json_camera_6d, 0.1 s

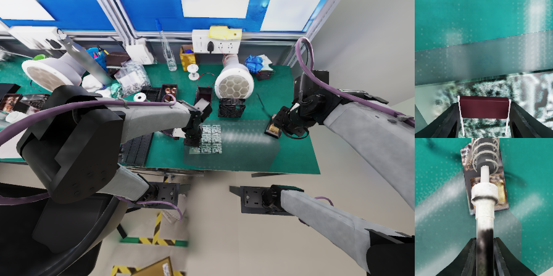R 305 -50 473, 25 8 96, 80 55 -25, 14. L -60 16 578, 1 37 93, 18 -92 36, 43. Camera 563, -2 -35 -94
{"right": {"position": [0.305, -0.050, 0.473], "rotation": [0.552, -0.831, -0.072, 0.795, 0.551, -0.253], "gripper": 0.014}, "left": {"position": [-0.060, 0.016, 0.578], "rotation": [-0.984, -0.160, 0.076, 0.177, -0.916, 0.360], "gripper": 0.043}}

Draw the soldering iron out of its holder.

{"right": {"position": [0.282, -0.032, 0.442], "rotation": [0.568, -0.820, -0.070, 0.790, 0.567, -0.232], "gripper": 0.000}, "left": {"position": [-0.060, 0.015, 0.579], "rotation": [-0.984, -0.160, 0.079, 0.178, -0.917, 0.358], "gripper": 0.000}}
